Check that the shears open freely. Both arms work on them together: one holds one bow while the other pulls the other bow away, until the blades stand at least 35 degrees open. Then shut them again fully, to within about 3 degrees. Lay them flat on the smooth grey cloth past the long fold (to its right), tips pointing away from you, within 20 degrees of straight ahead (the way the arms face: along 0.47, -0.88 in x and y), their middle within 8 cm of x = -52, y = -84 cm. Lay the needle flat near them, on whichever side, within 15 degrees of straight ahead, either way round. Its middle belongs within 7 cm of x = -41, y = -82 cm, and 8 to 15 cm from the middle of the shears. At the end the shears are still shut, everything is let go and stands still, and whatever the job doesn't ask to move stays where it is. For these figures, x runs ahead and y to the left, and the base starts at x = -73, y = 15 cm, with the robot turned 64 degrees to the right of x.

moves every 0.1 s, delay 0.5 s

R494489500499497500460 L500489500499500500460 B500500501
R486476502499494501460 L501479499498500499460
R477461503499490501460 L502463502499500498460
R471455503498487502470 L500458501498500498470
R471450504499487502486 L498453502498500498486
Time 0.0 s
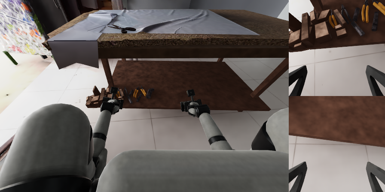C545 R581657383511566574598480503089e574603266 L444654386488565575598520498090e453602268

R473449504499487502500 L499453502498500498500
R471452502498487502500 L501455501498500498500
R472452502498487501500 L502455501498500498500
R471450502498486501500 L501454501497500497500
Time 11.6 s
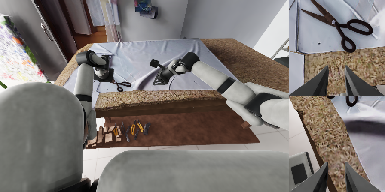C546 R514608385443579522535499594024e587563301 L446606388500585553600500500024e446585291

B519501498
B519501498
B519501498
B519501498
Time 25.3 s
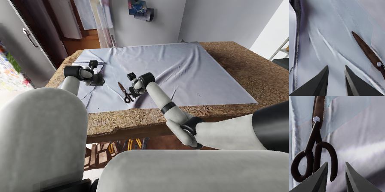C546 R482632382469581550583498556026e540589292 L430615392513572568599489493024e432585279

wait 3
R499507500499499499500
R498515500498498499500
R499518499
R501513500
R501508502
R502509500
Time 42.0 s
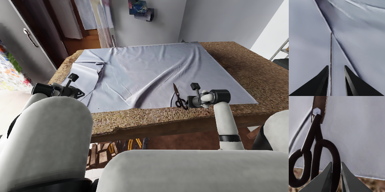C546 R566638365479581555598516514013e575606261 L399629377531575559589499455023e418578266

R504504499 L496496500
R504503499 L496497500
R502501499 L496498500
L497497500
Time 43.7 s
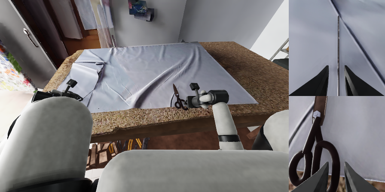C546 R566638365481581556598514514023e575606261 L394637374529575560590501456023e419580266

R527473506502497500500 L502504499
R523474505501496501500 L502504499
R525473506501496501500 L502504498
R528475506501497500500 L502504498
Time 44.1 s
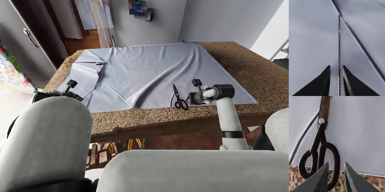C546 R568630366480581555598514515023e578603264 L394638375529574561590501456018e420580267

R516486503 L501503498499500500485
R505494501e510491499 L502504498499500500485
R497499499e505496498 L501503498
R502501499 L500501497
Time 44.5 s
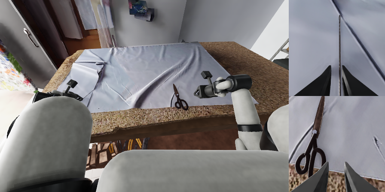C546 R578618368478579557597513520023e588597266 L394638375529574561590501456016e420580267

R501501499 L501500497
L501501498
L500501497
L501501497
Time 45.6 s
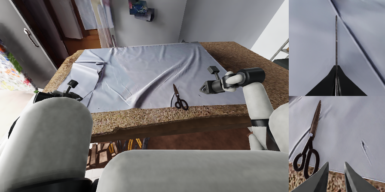C546 R583613370476578557597513523023e595591267 L396638374528575560590501456002e420581266

Re508493498 L500480503
R503499500 L500480503
L500480503
R498498500 L499480503
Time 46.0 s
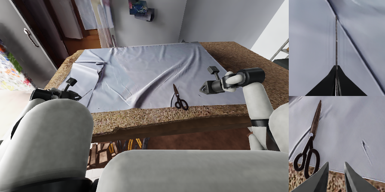C546 R583613370476578557597513523023e595591267 L395633373528575560590501457002e418580264

R498499500 L500481504
L500483504
Re506493499 L501485504
Re506494499 L500485504
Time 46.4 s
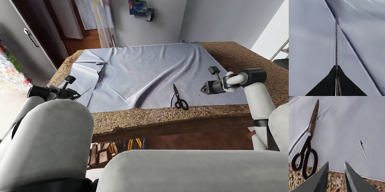C546 R584613369477579557597512522023e596590267 L395629373528575559590501457002e417579263

R502499500 L500486504
R501498501 L500488503
R499498500 L500488503
R500498500 L500490503
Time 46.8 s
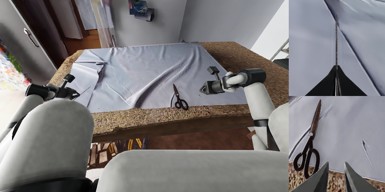C546 R583614369476578557596513523023e597590267 L395627373528576559590500457002e416578263

R499498500 L500494502
L500495502
L500496502
L500496501
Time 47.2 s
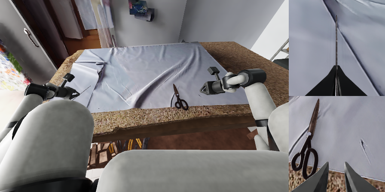C546 R584614369477579557597512522023e598589266 L395626374528575560590501456002e416578263

L500497501
L500498501
hold
hold
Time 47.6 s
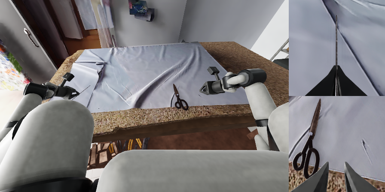C546 R583614369476579557597513523023e598589266 L395625374529575560590501456002e416578263

hold
hold
L514499501500498499499
L528499502500497498499
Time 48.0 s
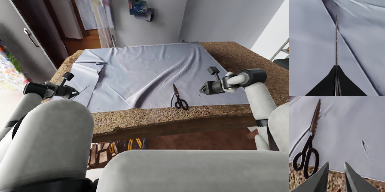C546 R583614369476579557597513522023e598589266 L395624374529575560590501456002e416577263

L538499504500496498499
L538505501499495497499
L538505501499496497499
L525504501500497498499
L526503501500497498499
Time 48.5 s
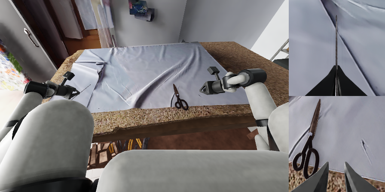C546 R583614369476579557597513522023e598589266 L398623374528575560590501457002e417578263

L531504501499496497499
L541503502499497496499
L528503501499498498499
L526500503500497498499
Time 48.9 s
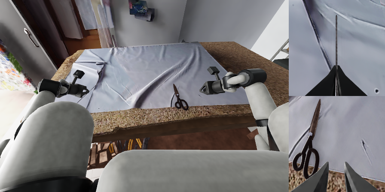C546 R583614369476579557597513522023e598589266 L412622376527574562592498462002e420583262

L530501503500495498499
L540498504500496497499
L529499503
L525497504501497498499
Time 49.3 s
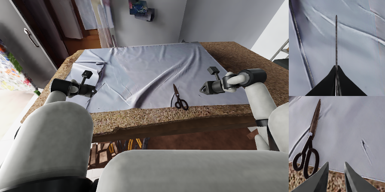C546 R583614369476579557597513522023e598589266 L424623376527574562594494465002e425588263

L529497504500496499499
L538496505500496498499
L528498503500497498499
L525497503501497498499
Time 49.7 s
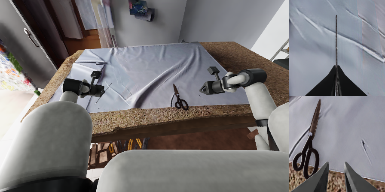C546 R583614369476579557597513522023e598589266 L436624377527573562595491470002e431593265

L529498503500496499499
L538499503500496498499
L528499503500497498499
L524498503500497498499
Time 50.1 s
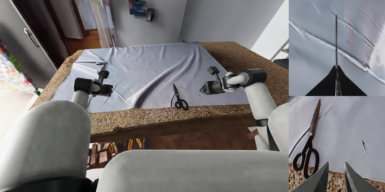C546 R583614369476579557597513522023e598589266 L449624378527573563596487474002e438597268

L528500502499496499499
L538500502500496497499
L528500501500497497499
L524501501499496498499e518502503
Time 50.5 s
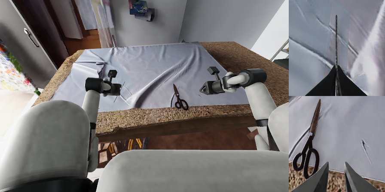C546 R583614369476579557597513522023e598589266 L459624379526572564596486477002e446601270

L529501501499495499499e524502504
L539502502499496497499
L528502501499497498499
L523504501498497498499
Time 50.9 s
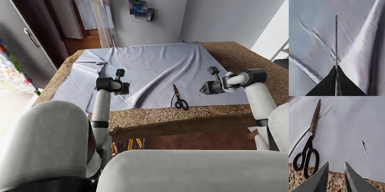C546 R583614369476579557597513522023e598589266 L473623381526571565597482481002e457603273

L529503502499496498499
L537502502499495497499
L527502500499497498499e534498499
L524503501499496498499e534497499
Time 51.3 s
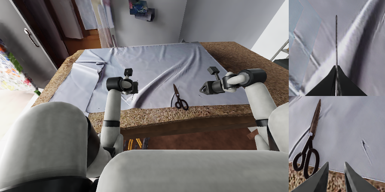C546 R583614369476579557597513522023e598589266 L485622382525571566597480485002e467604274

L532503501498496497499
L540502501498496497499
L525500501499497498499
L523502500499497498499e531492497
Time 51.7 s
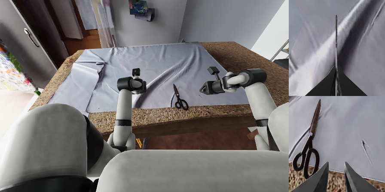C546 R583614369476579557597513522023e598589266 L496622383523571567597478490002e477604275

L529503501499496498499e537489496
L544503500498497495499
L529500501499497497499
L522507501499496499499
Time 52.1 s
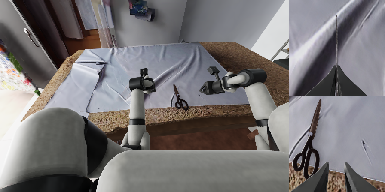C546 R583614369476579557597513522023e598589266 L508622384523570567596474494002e490602275

L527515501498496499499
L528517498497497498499e521489497
L513522499e512495496
L505530500
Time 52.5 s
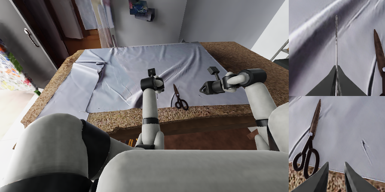C546 R583614369476579557597513522023e598589266 L520623385523570568596471498002e501599274

L502530497
L500522496
L500510498500500500515
L500505498500500501515
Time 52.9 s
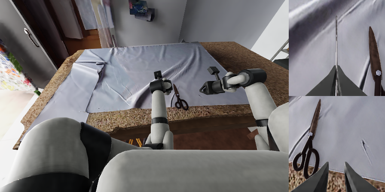C546 R583614369476579557597513522023e598589266 L529628386521571568595470502002e507596274

L500503498499500501512
L500504498
L500503498
L499503498
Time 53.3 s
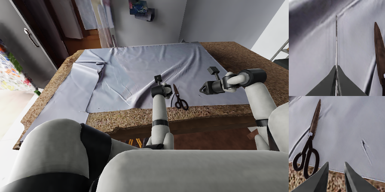C546 R583614369476579557597513522023e598589266 L530635386521570568595468503003e507596273

hold
hold
hold
L499494499
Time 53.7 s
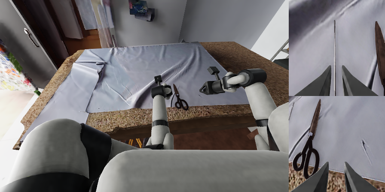C546 R583614369476579557597513522023e598589266 L530636386521570568595469503016e507597273

L497487499
L493476499
L491466500501501500500
L486458499501503500500
L481452498502505500500
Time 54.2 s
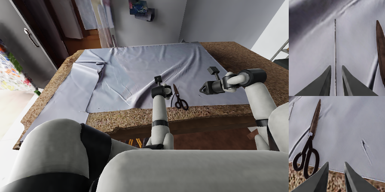C546 R583614369476579557597513522023e598589266 L530636386521571568595469503016e507597273

L480445500503507499500
L481447498502508499500
L489465500502504500500
L495485502
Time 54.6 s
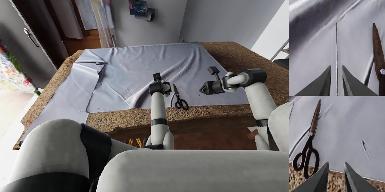C546 R583614369476579557597513522023e598589266 L528631385521572566595469503016e507597273

L502499500
hold
L502499499
L501498499
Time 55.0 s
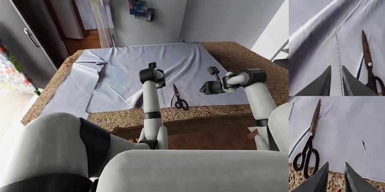C546 R583614369476579557597513522023e598589266 L519611383527571565595469494016e503596277

hold
hold
hold
hold
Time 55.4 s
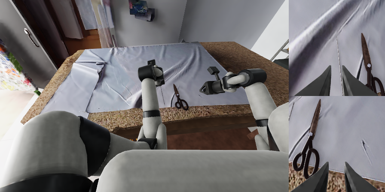C546 R583614369476579557597513522023e598589266 L518609383527571565595470494016e502596278

hold
hold
hold
hold
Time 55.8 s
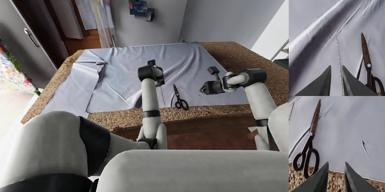C546 R583614369476579557597513522023e598589266 L518610383527571565595470494016e502596278

hold
hold
hold
hold
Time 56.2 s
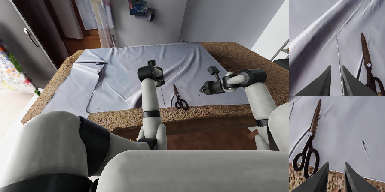C546 R583614369476579557597513522023e598589266 L518610383527571565595469494016e502596278

L500498501
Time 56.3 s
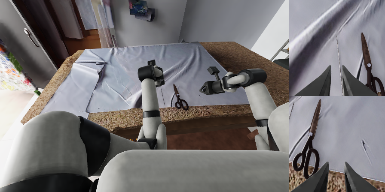C546 R583614369476579557597513522023e598589266 L518610383527571565595469494016e502596278

done
